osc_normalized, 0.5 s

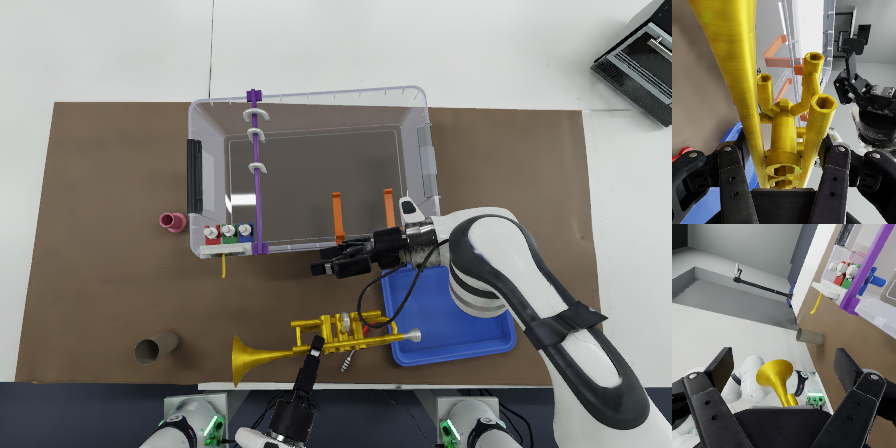R 466 36 301, -18 97 -19, 33 -12 -94, 89. L 302 33 224, 87 -30 -39, 37 -12 92, 57. Camera 460 4 891, 13 -1 -99, 1 -100 1

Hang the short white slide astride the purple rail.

[0.000, 0.000, 0.000, 0.000, 0.000, 0.000, -1.00, -0.002, 0.001, 0.003, -0.005, 0.006, 0.011, 0.64]
